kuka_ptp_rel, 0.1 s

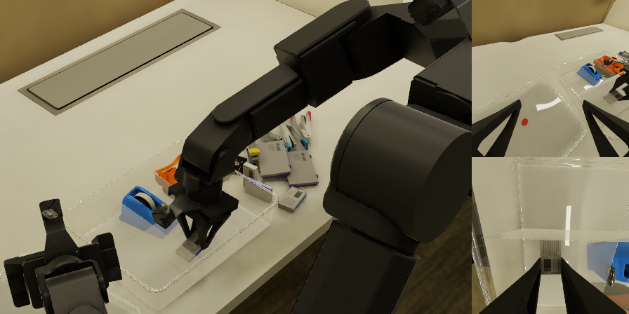R joints -66 -2 100 -67 -65 16 61, 391 139 28, 0 19 -98, 100 4 0, 29. L joints -4 -40 15 97 47 -32 -41, 422 380 147, 80 -37 -47, -42 -91 0, 99. Camera -284 756 949, 53 -56 -63, -73 -69 -1

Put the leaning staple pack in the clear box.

R: PTP_REL {A1 0.31, A2 -0.10, A3 0.10, A4 0.39, A5 0.30, A6 0.15, A7 -0.31}
R: GRIP(17.2)
